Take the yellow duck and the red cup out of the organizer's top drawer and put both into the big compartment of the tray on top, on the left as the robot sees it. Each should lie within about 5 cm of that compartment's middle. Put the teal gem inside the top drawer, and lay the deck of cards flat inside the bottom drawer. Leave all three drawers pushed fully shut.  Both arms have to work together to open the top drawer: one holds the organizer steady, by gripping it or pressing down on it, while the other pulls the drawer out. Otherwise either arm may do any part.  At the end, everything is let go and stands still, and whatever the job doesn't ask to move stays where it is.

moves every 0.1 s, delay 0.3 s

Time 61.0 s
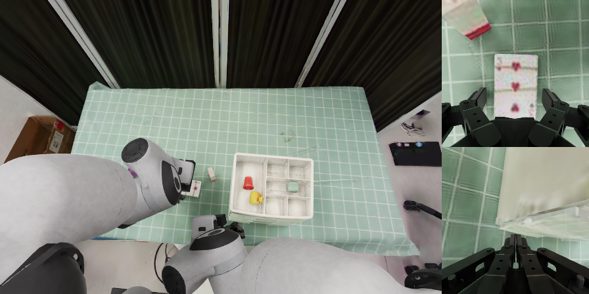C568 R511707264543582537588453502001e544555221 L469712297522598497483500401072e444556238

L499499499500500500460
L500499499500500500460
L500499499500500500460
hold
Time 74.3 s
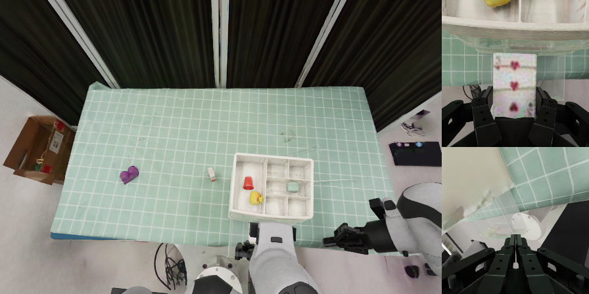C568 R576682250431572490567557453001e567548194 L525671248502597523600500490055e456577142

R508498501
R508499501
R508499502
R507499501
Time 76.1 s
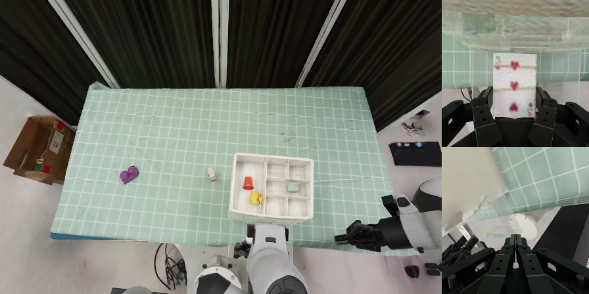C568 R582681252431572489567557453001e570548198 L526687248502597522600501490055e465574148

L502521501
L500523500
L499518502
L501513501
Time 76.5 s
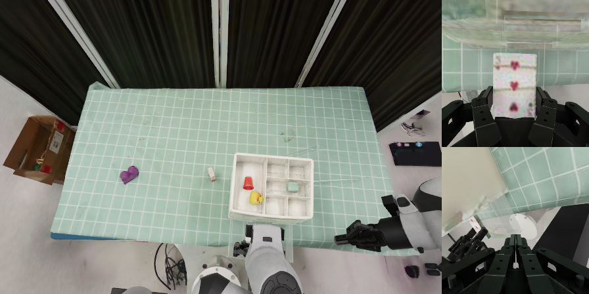C568 R582681252431572489567557453001e570548198 L526697248502597522600501490055e471575151

L500512500
L500510500
L499508501
L499507501
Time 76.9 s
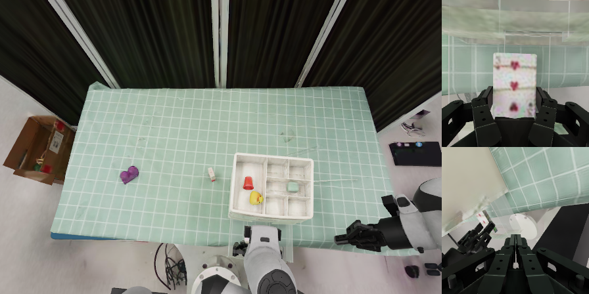C568 R582681252431572489567557453001e570548198 L526704248502597522600501490055e476577154

L499508501
L499508501
L500506502
L500502502
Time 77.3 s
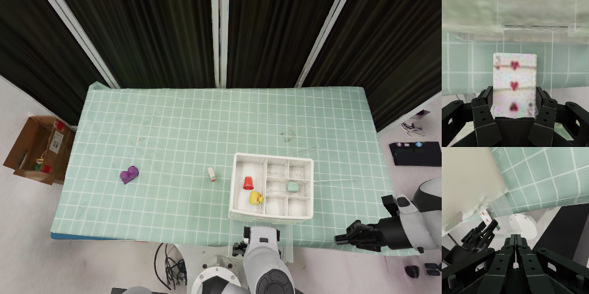C568 R582681252431572489567557453001e570548198 L526707248502598522600500490055e479578154

hold
hold
hold
hold
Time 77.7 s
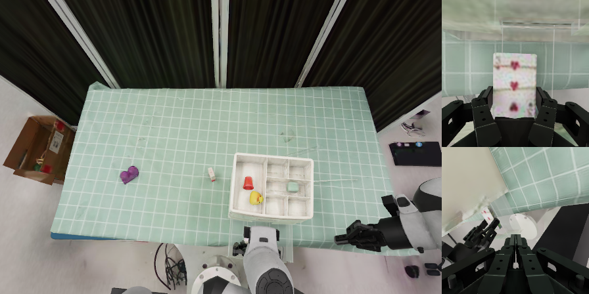C568 R582681252431572489567557453001e570548198 L526708248502597522600500490055e480579155

hold
hold
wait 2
L499500499500500500514
L499500499500500500513
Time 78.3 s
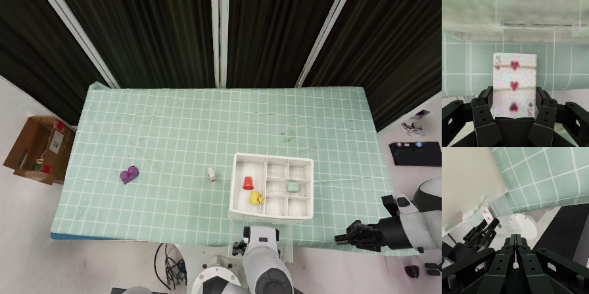C568 R582681252431572489567557453001e570548198 L526709248502597523600500490055e480579154

L500500500500500500513
L500499501500500500507
L500488501
L500476500
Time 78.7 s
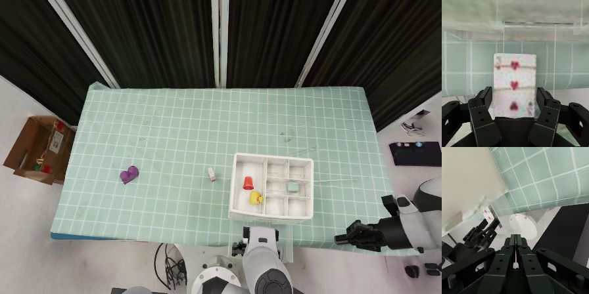C568 R582681252431572489567557453001e570548198 L525709248502597523600501490068e479578154

L500466498
L498464497
L493474490498500501500
L489484481497500501500
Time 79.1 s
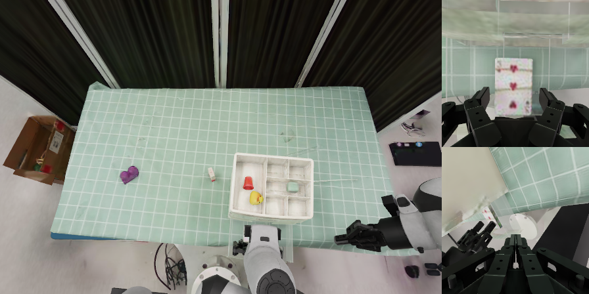C568 R582681252431572489567557453001e570548198 L526700248502597523599500490068e474576152

L488495471496500501500
L491498467496500500500
L493500473497499501500
L494506478498499501500
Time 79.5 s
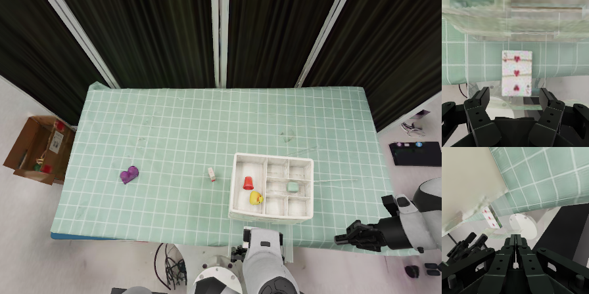C568 R582681252431572489567557453001e570548198 L523693241502598519599500489068e462573149

L494512480497500501500
L491522490497500500500
L487527502497500500500e521497512
L492523516e532501514
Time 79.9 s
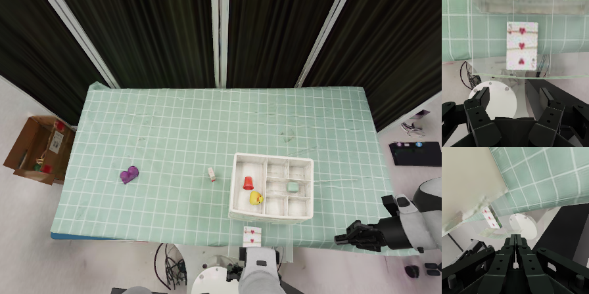C568 R582681252431572489567557453001e570548198 L520695230501599514599501490068e456572146

L501516521500500500500
L507508524507500499500
L504505526512500499500
L502502527516500499500
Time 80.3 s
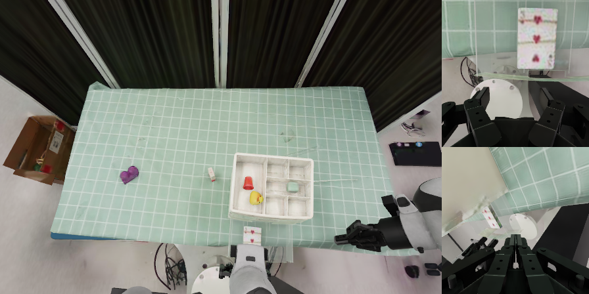C568 R582681252431572489567557453001e570548198 L517703235501599512599501490068e463573148

L502502527515500499500
L503502530515500499500
L503502529514500499500
L503502518509500499500
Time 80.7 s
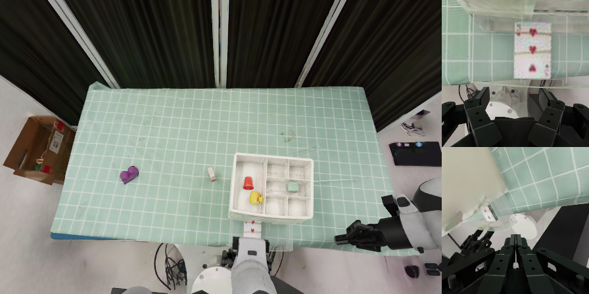C568 R582681252431572489567557453001e570548198 L518704246503595532599501490068e470580146

L502503513507500499500
L502501514507500499500
L501502517508500500500
L502502513506500500500
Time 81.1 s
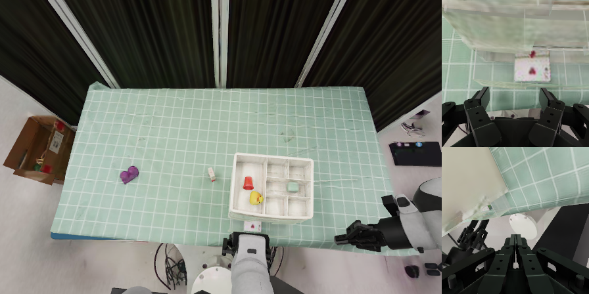C568 R582681252431572489567557453001e570548198 L519704255505589546599500490068e475589142

L502501506503500500500
L502501505502500500500
L501501507503500500500
L501501509504500499500e506514497
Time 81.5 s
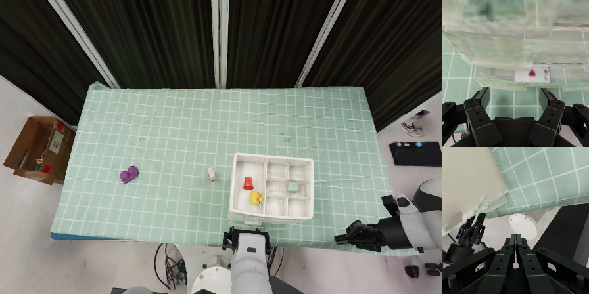C568 R582681252431572489567557453001e570548198 L520704260505584554599501490068e478595141

L501502508504500499500
L501502507504500500500
L501502504
L501501502
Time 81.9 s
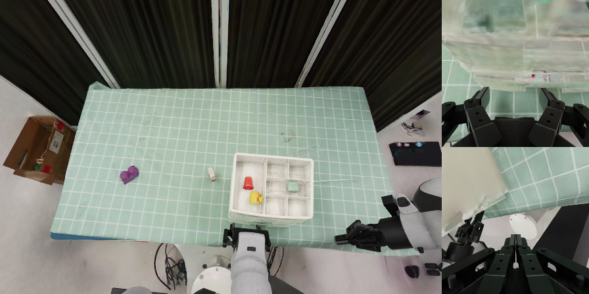C568 R582681252431572489567557453001e570548198 L520704263506581558599500490068e479598140

L501501502
hold
hold
hold
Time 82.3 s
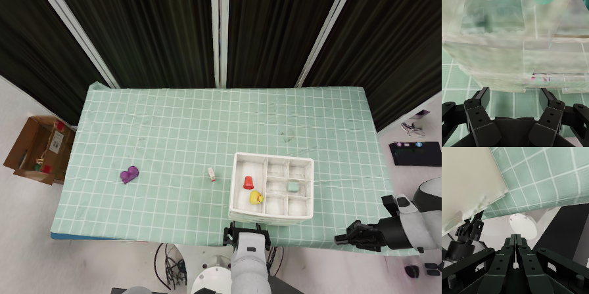C568 R582681252431572489567557453001e570548198 L520705264506580559599501490068e480601139

hold
hold
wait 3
R500500500500500500540 L499499490
R500499500500500500540 L499498480
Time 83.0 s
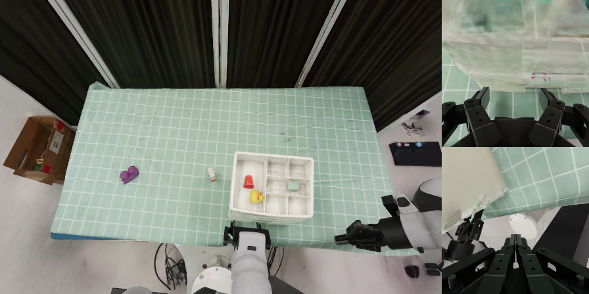C568 R582681252431572489567557453001e570548198 L520705264505580559600501490068e480600139

R500499500500500500540 L500486480
R500499500500500500540 L500474487
R500500500500500500539 L499465498
R500500500500500500531 L497464500
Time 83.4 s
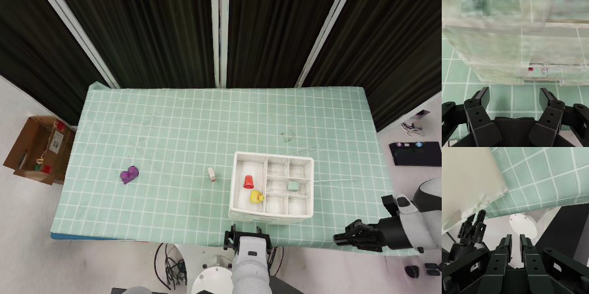C568 R582681252431572489567557453017e570548198 L521704260506580559599500490068e477598139

R500500500500501500523 L496464500
R500500500500500500515 L496479497
R502498500500500500506 L501479497
R504496499 L506473499
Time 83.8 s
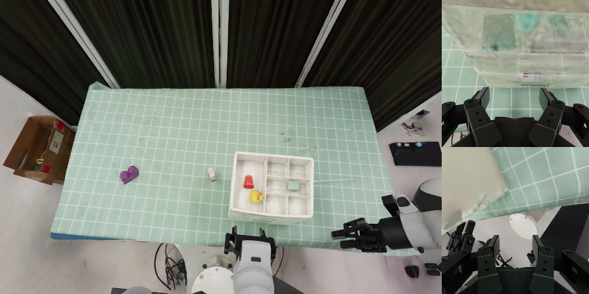C568 R582681252431571489567557453053e570548198 L520689259506580559599500490068e466592135

R505495499 L509462499
R503496499 L505476496
R503496500 L499477497e483511489
R504495500 L496471497e481514488
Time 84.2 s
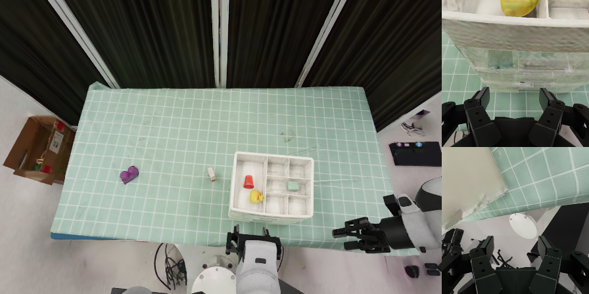C568 R584680251431571488567557453059e570548197 L523677259506580560599500490068e458593132

R505494499 L497463495
R503496499 L497477493
R502497499 L495483497
R503497499 L494483498
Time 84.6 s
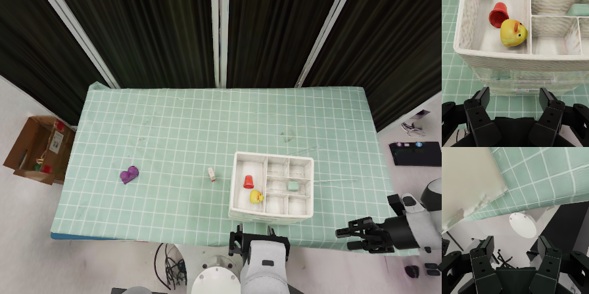C568 R585678251431571488567557453059e570548197 L523666258506580560599500490068e452596129

R503496499 L495481496
R503496499 L496486494
R501497500 L496490497
R501498500 L496492498e495510495
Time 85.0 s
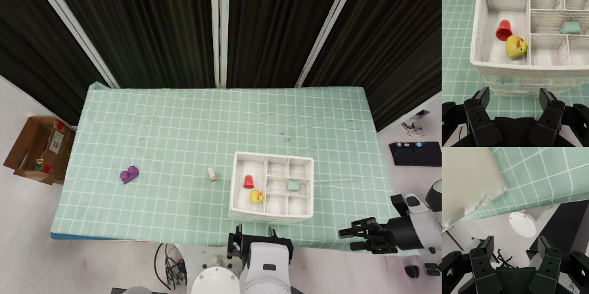C568 R586677251431571488567557453059e570548196 L521658257506580560599500490068e447598127

R501498500 L497492497e495510495
R501498499 L498492496
R501498499 L499493496
R501498499 L497493497
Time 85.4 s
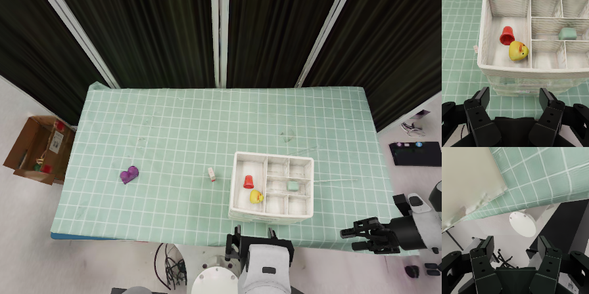C568 R587676251431571488567557453059e570548196 L520655257505580560600501490068e445599126

L498495497
L498497497
L499500497
L499500498
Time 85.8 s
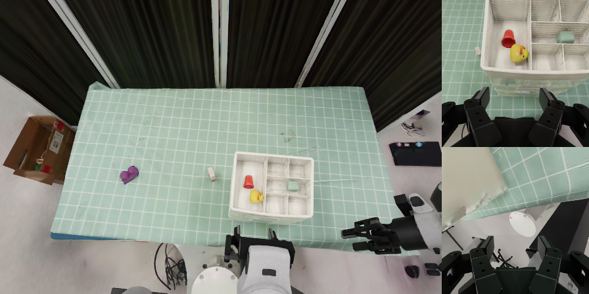C568 R587676251431571488567557453059e570548196 L520652257506580560600500490068e444601125

L499500498
L499500498
L499500498
L499500498
hold
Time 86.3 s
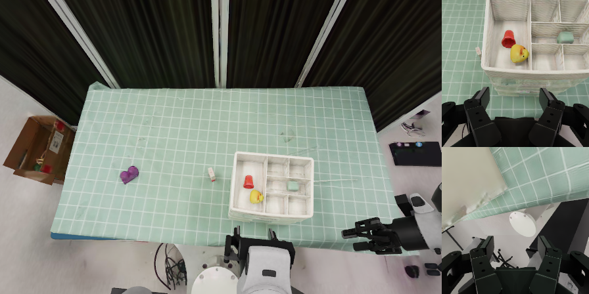C568 R587676251431571489567557453059e570548196 L520652257505580560600501490068e444601125

hold
hold
hold
hold
hold
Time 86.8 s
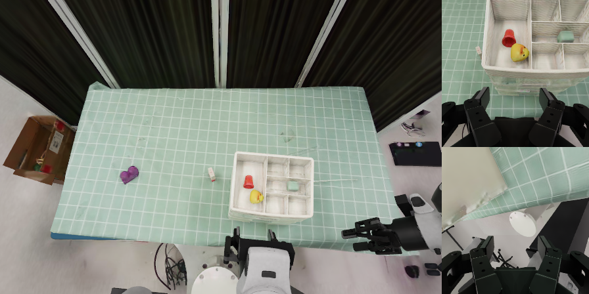C568 R587676251431571489567557453059e570548196 L519652256505580559600501490068e443601125

hold
hold
hold
hold
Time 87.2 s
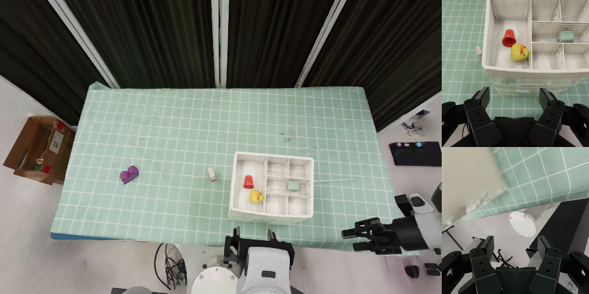C568 R587676251431571489567557453059e570548196 L519652256505580559600501490068e443601125

hold
hold
hold
hold
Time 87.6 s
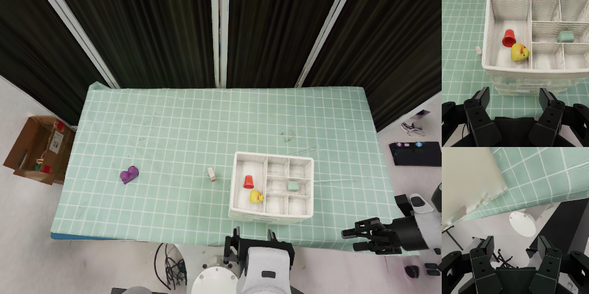C568 R587676251431571489567557453059e570548196 L519652256505580559600501490068e443601125

hold
hold
hold
hold
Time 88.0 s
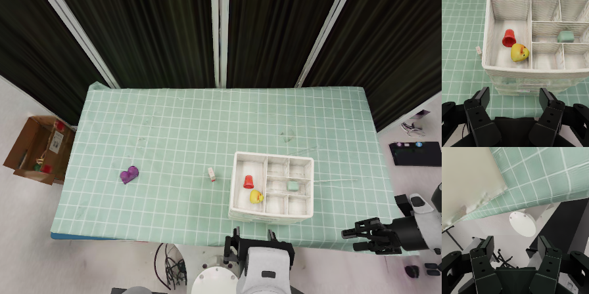C568 R587676251431571489567557453059e570548196 L519652256505580559600501490068e443601125

done
